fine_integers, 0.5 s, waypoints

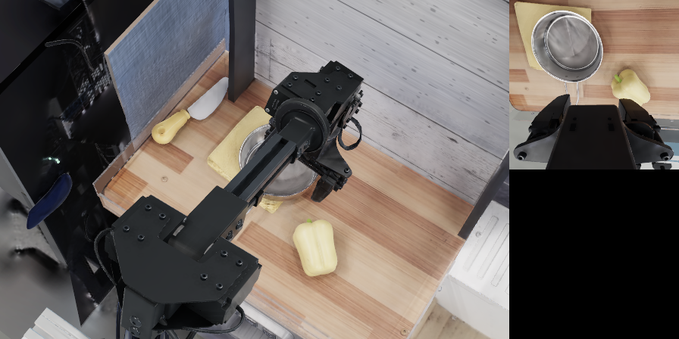R 338 42 105, -16 12 -98, -2 -99 -11, 51. Camera -4 -140 866, 37 26 -89, 58 -82 0
33772,4225,10460,-30152,234,2388,5100

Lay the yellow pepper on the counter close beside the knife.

30743,-71,6825,-29384,-10399,392,5100
